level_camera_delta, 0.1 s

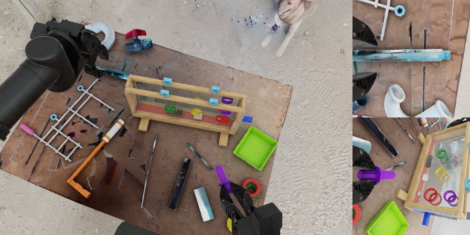R 136 776 127, -29 56 78, 95 4 32, 17. L -240 799 525, 8 96 26, 28 -28 92, 44. Camera 845, 0 92 39, 100 0 0

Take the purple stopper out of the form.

R502513487499493495483 L500500500500500500501
